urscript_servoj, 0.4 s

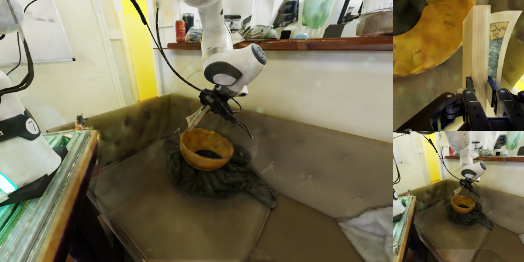R joints -36 56 48 -110 9 142 -54, 558 230 343, -17 69 -70, -66 44 60, 20. Camera 285 -410 609, 29 83 -48, 94 -34 -2
servoj([-0.6340, 0.9846, 0.8319, -1.9205, 0.1628, 2.4743, -0.9479])
rq_move(198)

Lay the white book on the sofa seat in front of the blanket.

servoj([-0.6217, 0.7922, 0.8395, -2.0941, 0.1631, 2.5896, -0.8028])
rq_move(255)
